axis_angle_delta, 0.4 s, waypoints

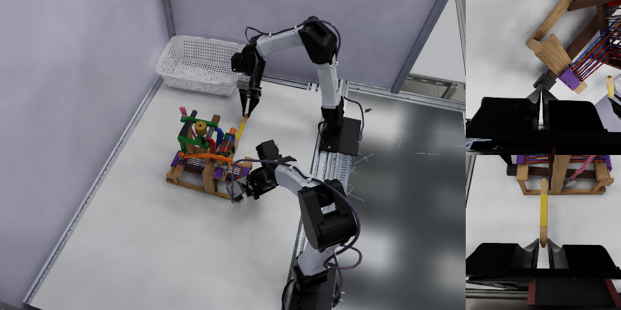R 328 -232 92, 2 86 -51, 100 -3 -1, 15. L 221 34 50, 47 -8 -88, 65 -64 41, 0. Camera 126 621 1074, 16 -55 -82, -96 -28 -1

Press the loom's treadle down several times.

right position: 0.0 0.0 0.0; rotation: -0.01 0.90 -0.44 0.1; gripper: 0.0
left position: 1.1 -1.3 3.4; rotation: -0.83 -0.56 0.02 7.1
